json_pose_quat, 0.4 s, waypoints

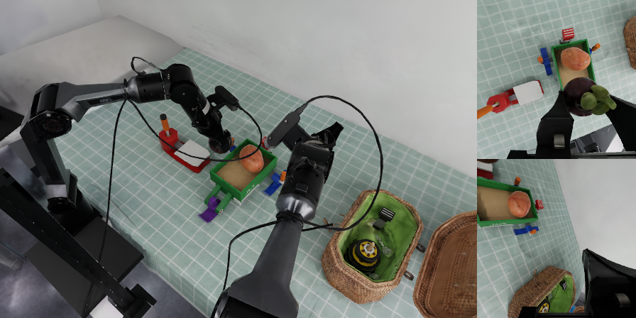R 403 -188 288, 74 21 -65, 68 -28 68, 0. L 340 48 204, 28 -16 -95, -33 -94 6, 61. Camera -67 -331 826, 49 38 -79, 61 -79 -1
{"right": {"position": [0.403, -0.188, 0.288], "rotation": [0.169, 0.701, 0.576, 0.386], "gripper": 0.000}, "left": {"position": [0.340, 0.048, 0.204], "rotation": [0.058, 0.974, -0.158, 0.153], "gripper": 0.061}}

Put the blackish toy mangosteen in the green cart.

{"right": {"position": [0.403, -0.189, 0.288], "rotation": [0.169, 0.702, 0.573, 0.387]}, "left": {"position": [0.343, 0.001, 0.127], "rotation": [0.036, 0.947, -0.293, 0.126], "gripper": 0.054}}
